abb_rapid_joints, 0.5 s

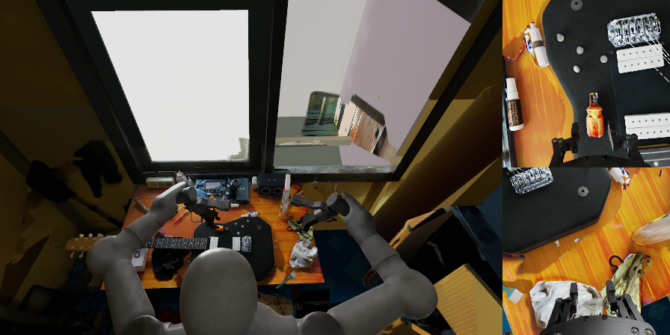R joints 100 68 -106 -86 44 27 63, 469 -281 153, 17 47 -87, 94 -34 0, 36. L joints -92 31 102 -67 -37 18 -64, 524 102 111, 4 -43 -90, -99 9 -9, 37. Camera -115 -46 1165, 69 -2 -73, -3 -100 0
T_ROB_R: MoveAbsJ [99.9,68.3,-106.3,-85.7,44.3,27.4,63.1], vmax, fine, tool0;
T_ROB_R: g_MoveTo 36.0;
T_ROB_L: MoveAbsJ [-91.8,31.2,102.1,-66.9,-36.9,18.4,-63.7], vmax, fine, tool0;
T_ROB_L: g_MoveTo 37.4;

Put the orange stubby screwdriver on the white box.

T_ROB_R: g_MoveTo 36.4;
T_ROB_L: MoveAbsJ [-87.1,30.2,103.0,-65.5,-36.0,16.2,-59.6], vmax, fine, tool0;
T_ROB_L: g_MoveTo 38.6;
